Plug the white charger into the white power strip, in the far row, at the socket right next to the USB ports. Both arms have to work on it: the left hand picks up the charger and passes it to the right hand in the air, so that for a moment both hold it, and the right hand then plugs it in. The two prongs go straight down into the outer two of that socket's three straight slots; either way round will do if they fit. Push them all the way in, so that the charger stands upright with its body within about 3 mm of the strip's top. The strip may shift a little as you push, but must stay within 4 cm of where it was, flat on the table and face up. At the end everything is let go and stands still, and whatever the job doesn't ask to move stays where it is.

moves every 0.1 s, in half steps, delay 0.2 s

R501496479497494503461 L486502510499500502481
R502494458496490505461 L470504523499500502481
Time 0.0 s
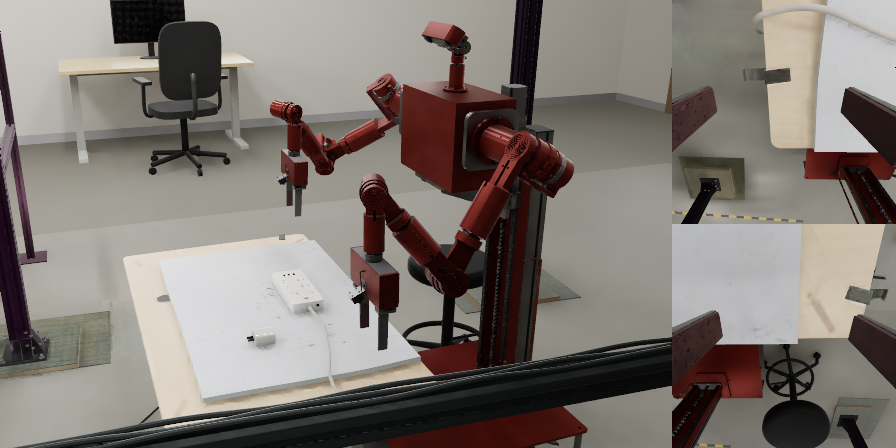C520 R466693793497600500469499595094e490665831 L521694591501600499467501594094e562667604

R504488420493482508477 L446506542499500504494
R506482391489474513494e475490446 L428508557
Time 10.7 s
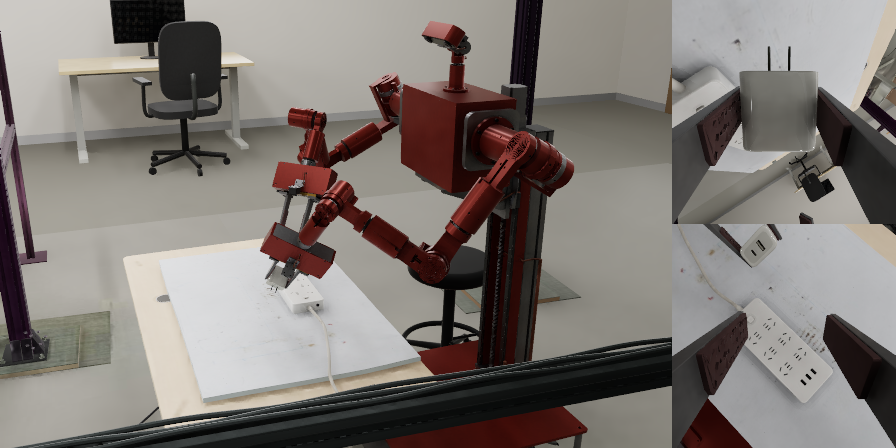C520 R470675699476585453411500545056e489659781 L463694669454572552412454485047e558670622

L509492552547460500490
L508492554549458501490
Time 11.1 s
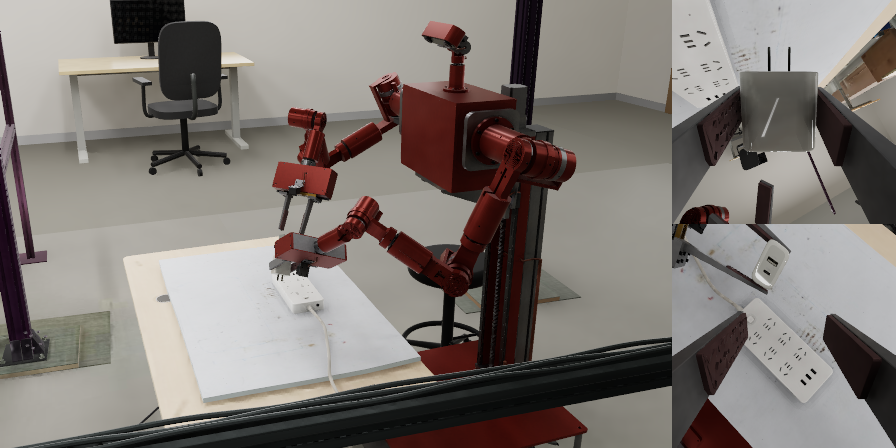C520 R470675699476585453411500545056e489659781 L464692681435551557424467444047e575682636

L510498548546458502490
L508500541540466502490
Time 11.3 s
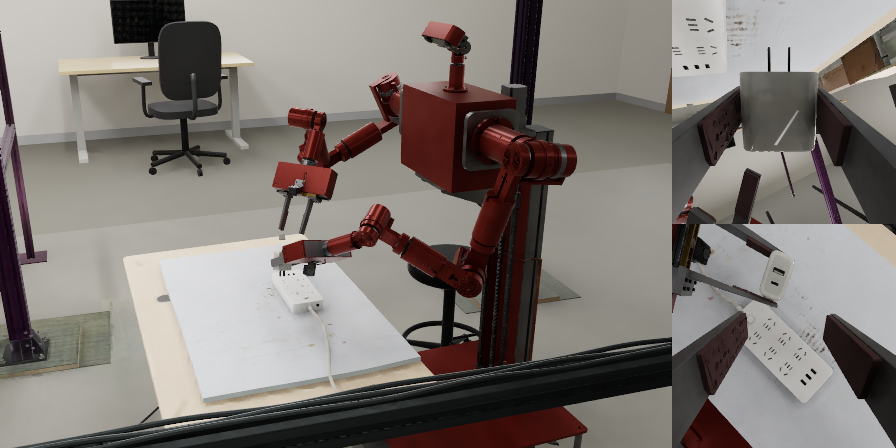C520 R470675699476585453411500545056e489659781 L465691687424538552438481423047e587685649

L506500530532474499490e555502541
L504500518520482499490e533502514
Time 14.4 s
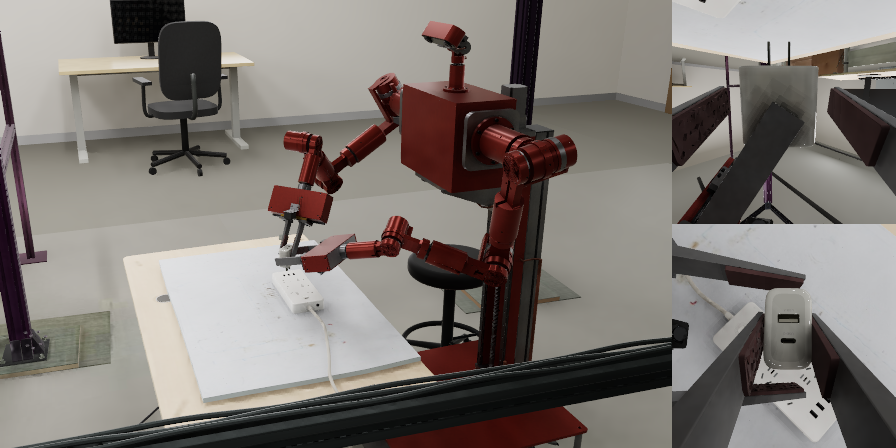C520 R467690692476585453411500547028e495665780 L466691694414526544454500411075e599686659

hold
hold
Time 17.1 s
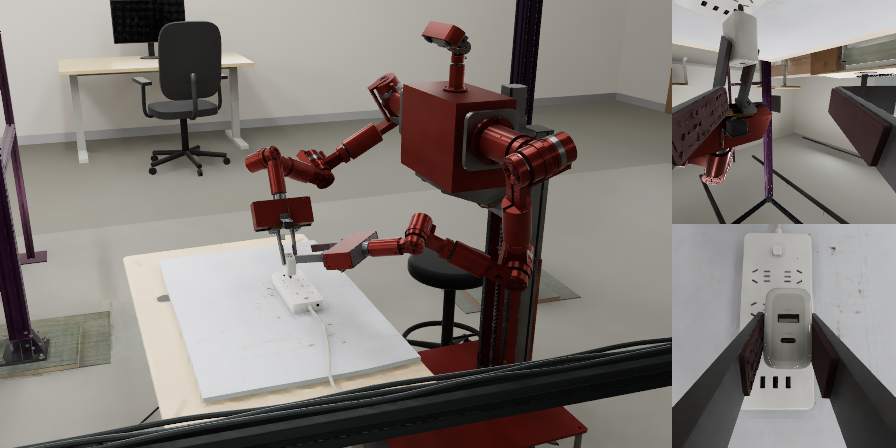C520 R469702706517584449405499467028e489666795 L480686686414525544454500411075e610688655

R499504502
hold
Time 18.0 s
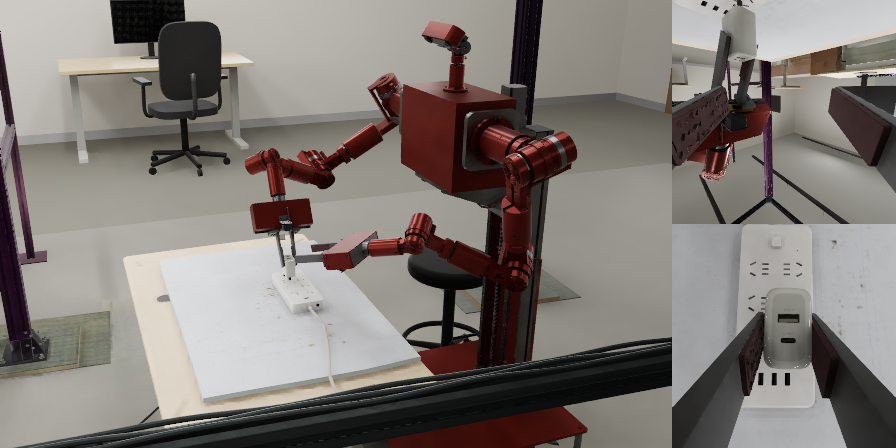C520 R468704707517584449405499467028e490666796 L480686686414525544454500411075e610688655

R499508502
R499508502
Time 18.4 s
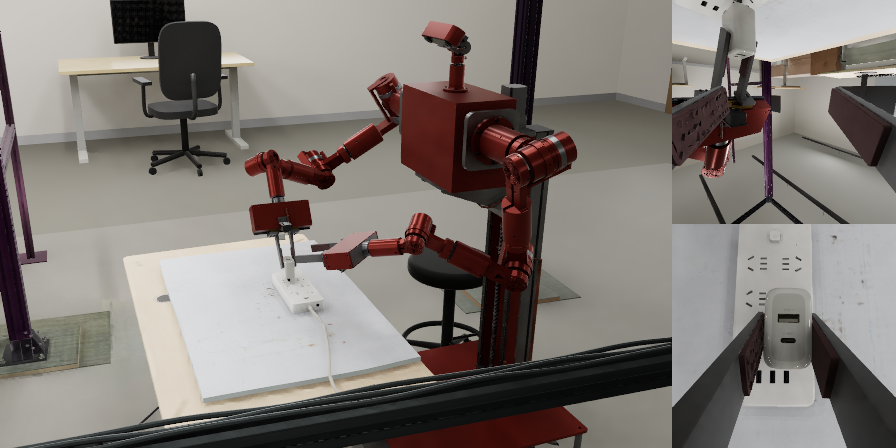C520 R468705707517584449405499468028e490667797 L480686686414525544454500411075e610688655

R499506502
Re505504491
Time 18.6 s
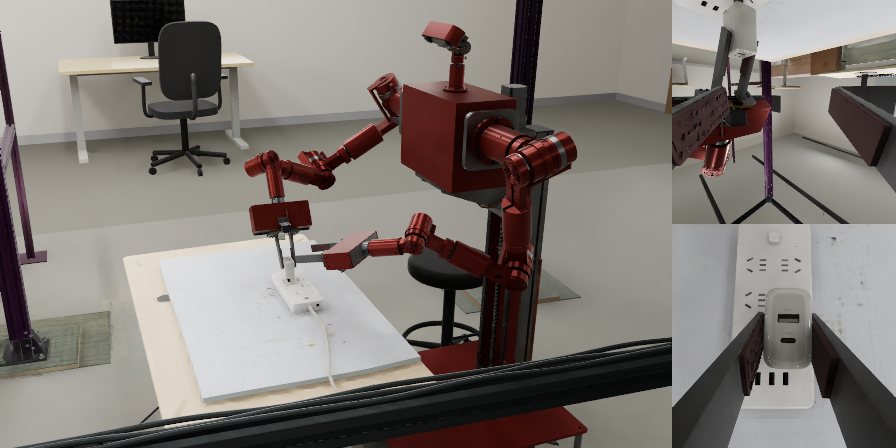C520 R468705707517584449405499468028e490667797 L480686686414525544454500411075e610688655

Re507504492
hold
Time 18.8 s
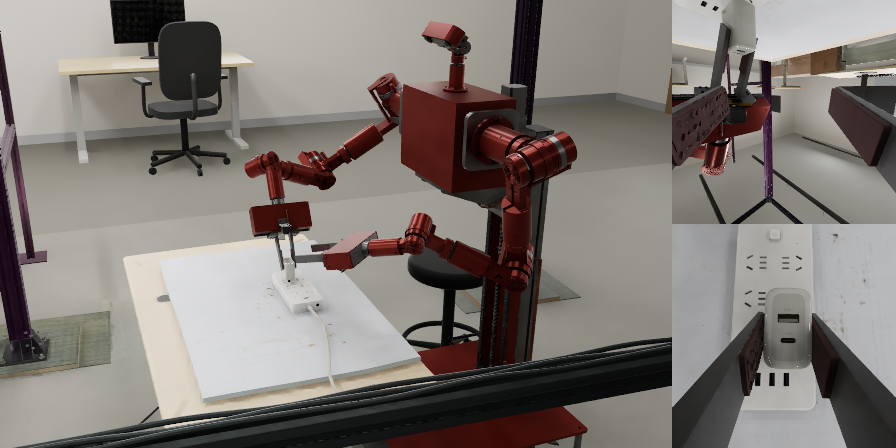C520 R467706708517584449405499468028e491667797 L480686686414525544454500411075e610688655

hold
hold
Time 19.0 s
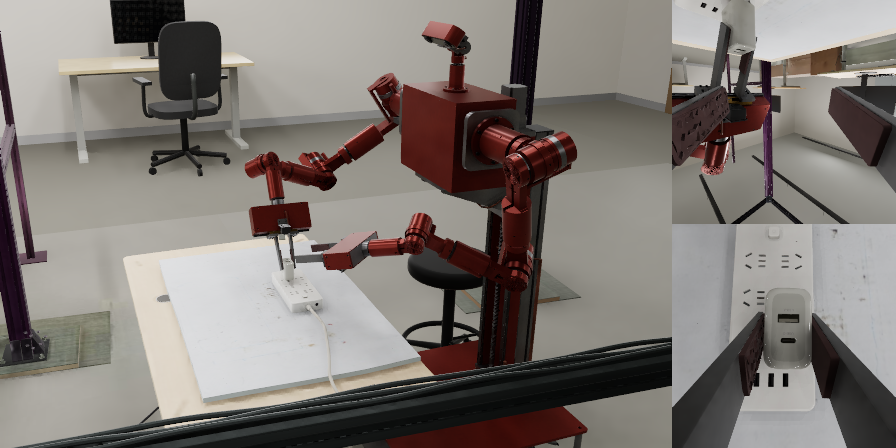C520 R467706708517584449405499468028e491667796 L480686686414525544454500411075e610688655

R500504500
R500508500
R500510500
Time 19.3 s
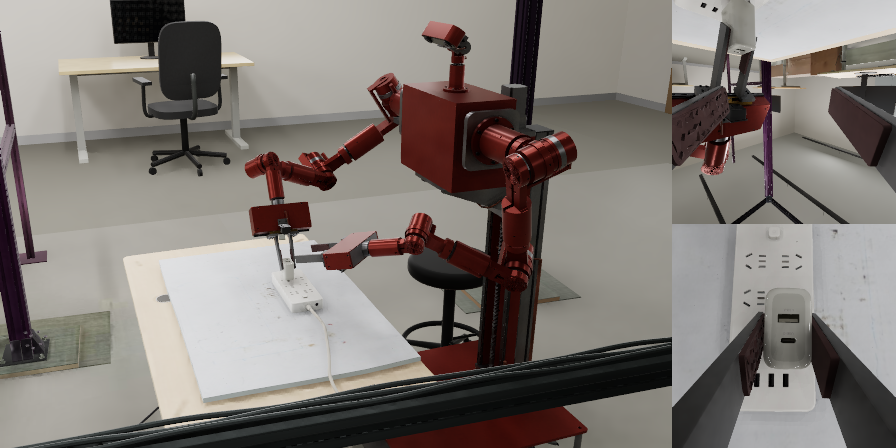C520 R467707708517585449405499468028e491668796 L480686686414525544454500411075e610688655

R500510500
R500508500
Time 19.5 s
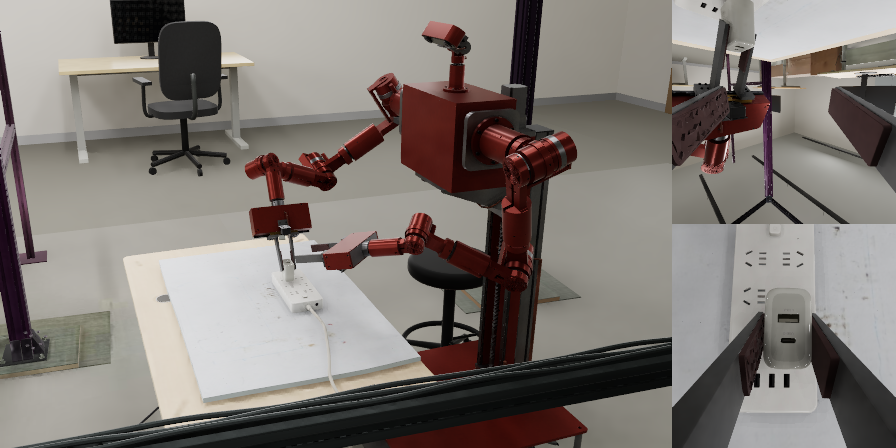C520 R467708708517584449405500468028e492668796 L480686686414525544454500411075e610688655

R500508500
R500506500
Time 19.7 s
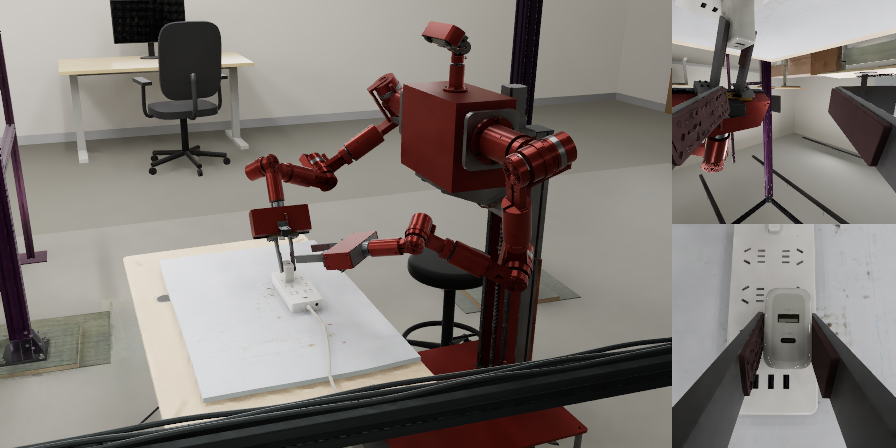C520 R467708708517584449405500468028e492668797 L480686686414525544454500411075e610688655

R502504501
hold
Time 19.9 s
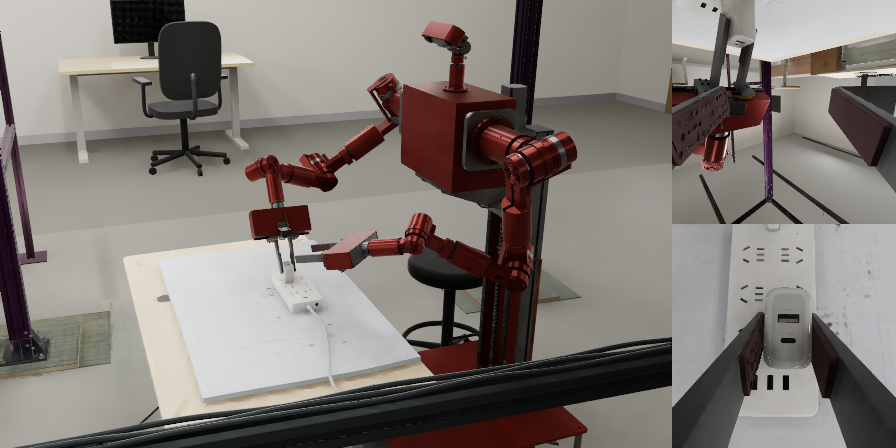C520 R467709708517584449405499468028e492668797 L480686686414525544454500411075e610688655

hold
hold
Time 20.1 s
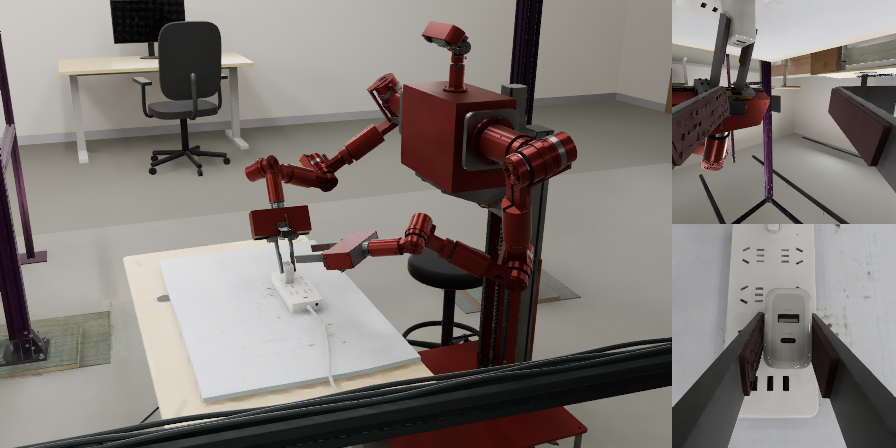C520 R467709708517584448405499468028e492668797 L480686686414525544454500411075e610688655

hold
R498500499500500500528
R500502500500500500528
R499502502502500501520
hold
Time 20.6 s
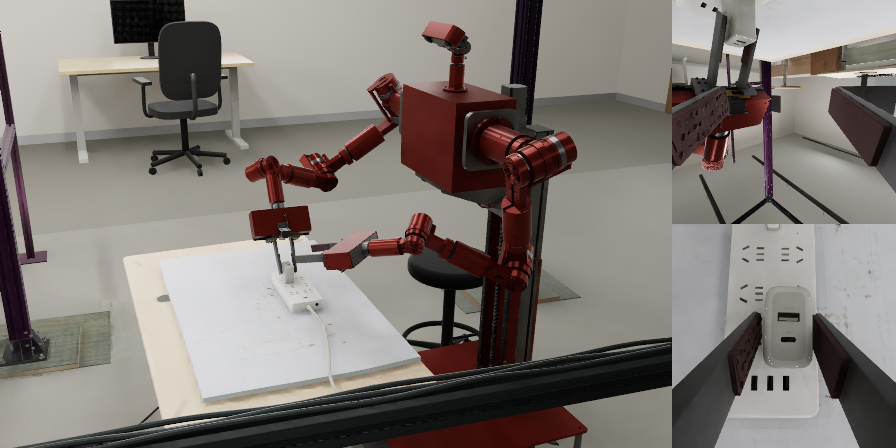C520 R467709708517584449405500468054e492669797 L480686686414525544454500411075e610688655

hold
hold
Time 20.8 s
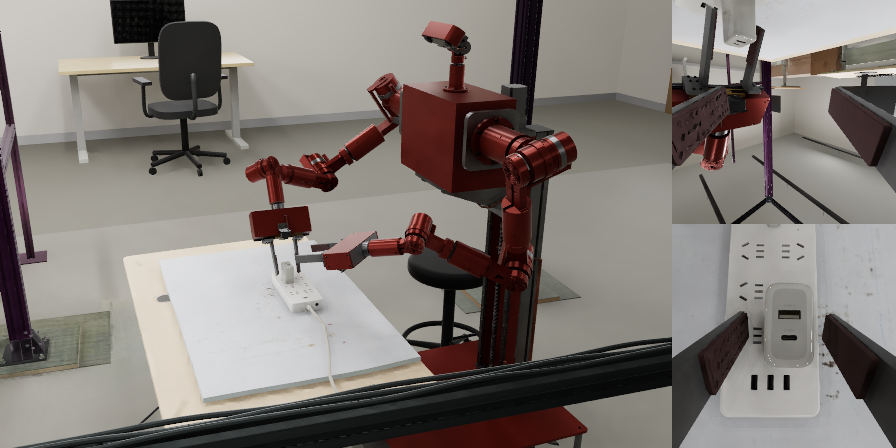C520 R467709708517584449405499468054e492669797 L480686686414525544454500411075e610688655

hold
R498486506
R497474514
R491452524
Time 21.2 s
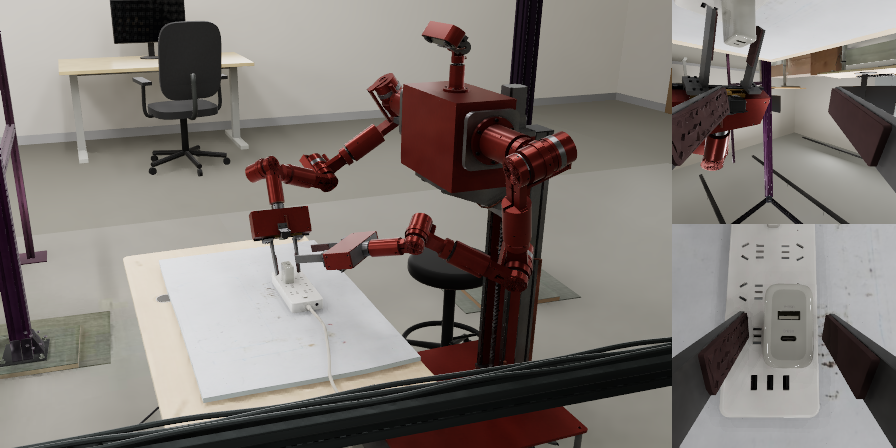C520 R467709708517585450405500468054e492668797 L480686686414525544454500411075e610688655

R488434534
R487440529
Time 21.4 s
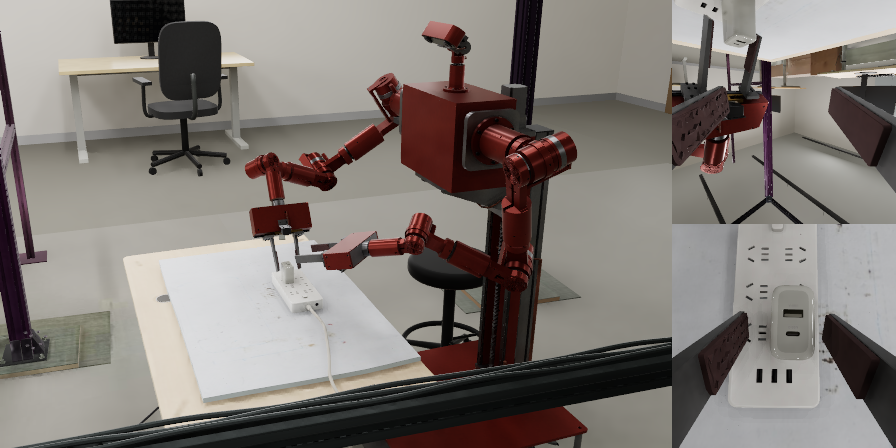C520 R467704711517585450405500467054e490667797 L480686686414525544454500411075e610688655

R489454524
R494470515
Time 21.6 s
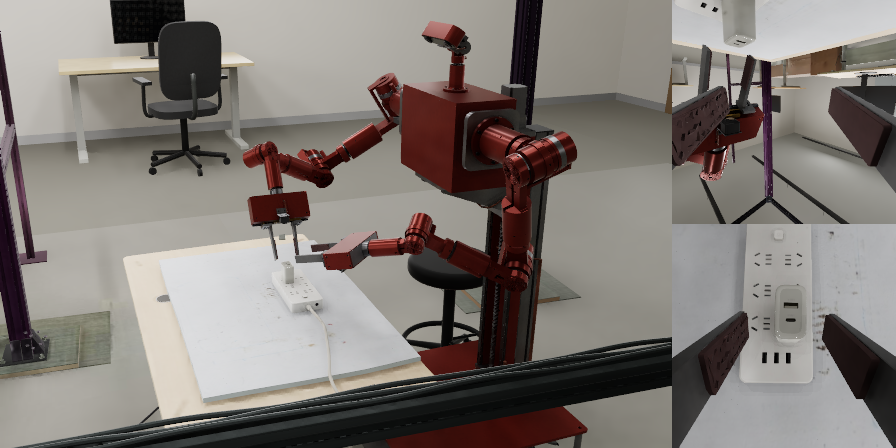C520 R465696715517585450405500468054e487664799 L480686686414525544454500411075e610688655

R497482509
R499492504
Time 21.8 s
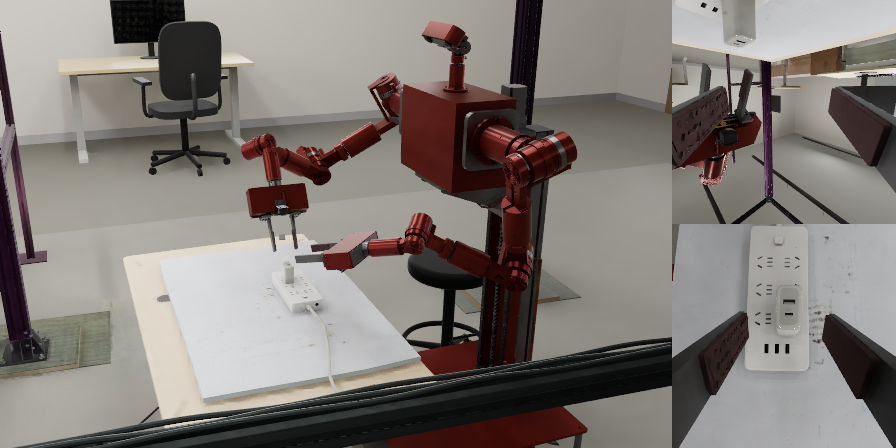C520 R465693716517585450405500468054e486663799 L480686686414525544454500411075e610688655

Re505504491
Re505504491
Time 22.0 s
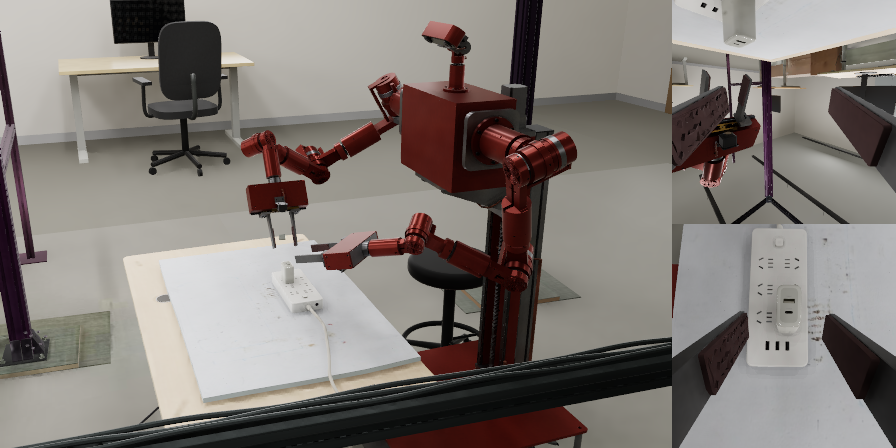C520 R464693717517585450405500468054e486663799 L480686686414525544454500411075e610688655

hold
hold
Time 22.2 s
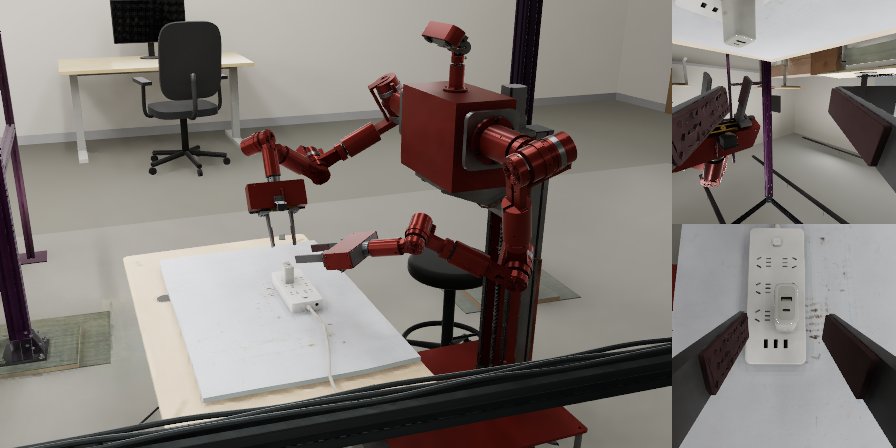C520 R464693717517585450405500468054e486664799 L480686686414525544454500411075e610688655

hold
hold
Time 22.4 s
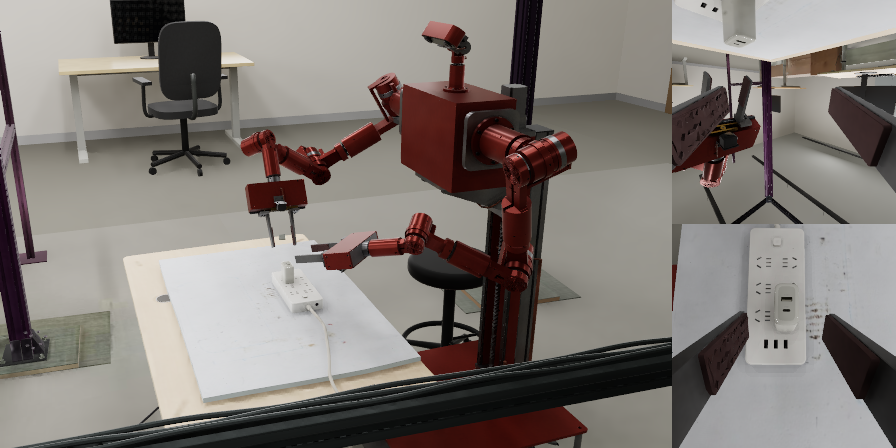C520 R464692717517585450405500468054e487664799 L480686686414525544454500411075e610688655

hold
hold
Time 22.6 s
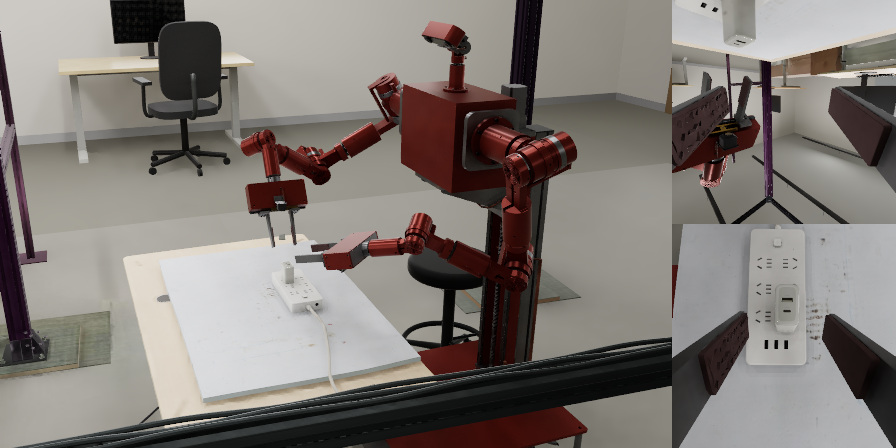C520 R464692717517585450405500468054e487664799 L480686686414525544454500411075e610688655

hold
hold
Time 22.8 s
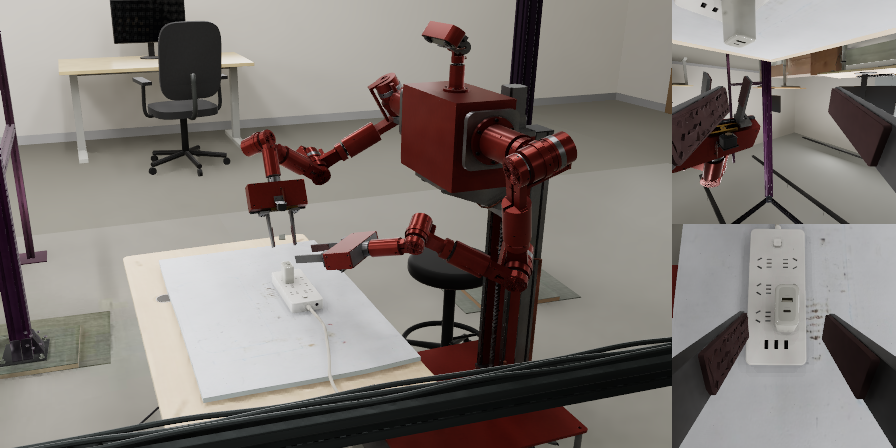C520 R464692717517585450405500468054e487664799 L480686686414525544454500411075e610688655

hold
hold
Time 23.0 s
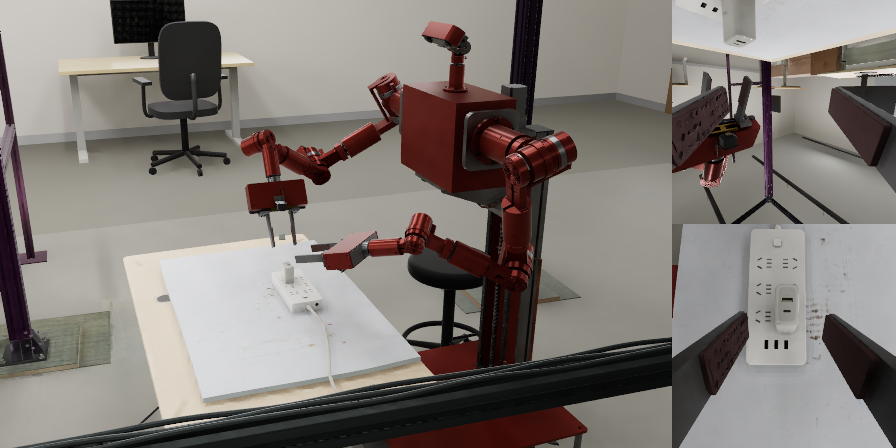C520 R464692717517585450405500468054e487664799 L480686686414525544454500411075e610688655

hold
hold
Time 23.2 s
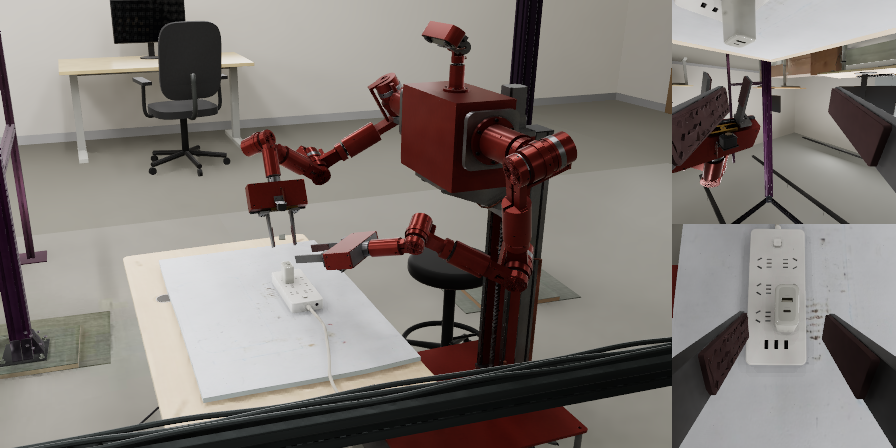C520 R464692717517585450405500468054e487664799 L480686686414525544454500411075e610688655

hold
hold
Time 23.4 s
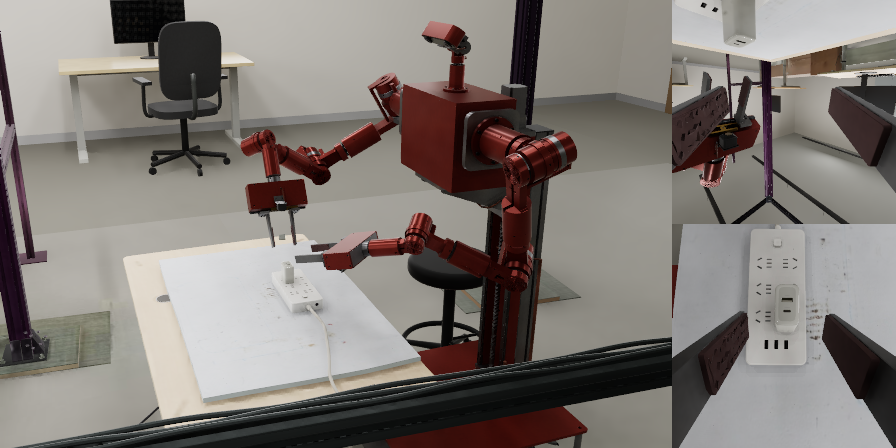C520 R464692717517585450405500468054e487664799 L480686686414525544454500411075e610688655

done
